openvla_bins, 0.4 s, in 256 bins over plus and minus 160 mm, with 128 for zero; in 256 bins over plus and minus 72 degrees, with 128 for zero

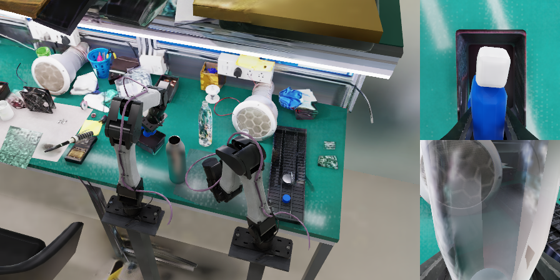R 126 75 1481, 58 -51 63, 81 43 -40, 61. L -248 -48 1553, -32 43 84, 57 -62 54, 21. Camera 1260, 0 -65 -76

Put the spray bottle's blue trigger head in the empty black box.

128 133 133 128 128 128 61 128 148 150 128 128 128 0
